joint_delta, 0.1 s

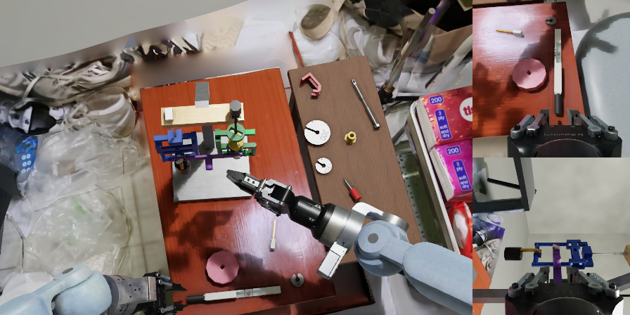R joints -44 37 -37 94 -53 6 36, 418 -27 238, 57 82 0, 0 0 100, 26. L joints 35 -31 46 -108 -10 22 30, 233 96 46, 0 -50 -86, -100 3 -2, 28. Camera 108 6 1352, 30 -4 -95, -13 -99 0

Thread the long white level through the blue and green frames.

R500500500500500500500501 L501498501503500502499499
